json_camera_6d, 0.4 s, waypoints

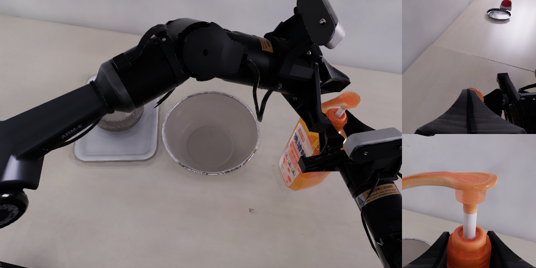R 216 -24 548, -20 -80 57, 98 -17 11, 34. L 185 -70 459, 89 11 44, 15 85 -50, 0. Camera 730, 0 -50 -87
{"right": {"position": [0.216, -0.024, 0.548], "rotation": [-0.009, -0.581, -0.814, 0.980, -0.166, 0.108], "gripper": 0.034}, "left": {"position": [0.185, -0.070, 0.459], "rotation": [0.432, -0.512, -0.743, 0.149, 0.853, -0.501], "gripper": 0.000}}

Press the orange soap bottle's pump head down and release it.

{"right": {"position": [0.216, -0.024, 0.548], "rotation": [-0.009, -0.580, -0.815, 0.980, -0.167, 0.108], "gripper": 0.000}, "left": {"position": [0.207, -0.056, 0.482], "rotation": [0.439, -0.518, -0.734, 0.159, 0.849, -0.504], "gripper": 0.000}}
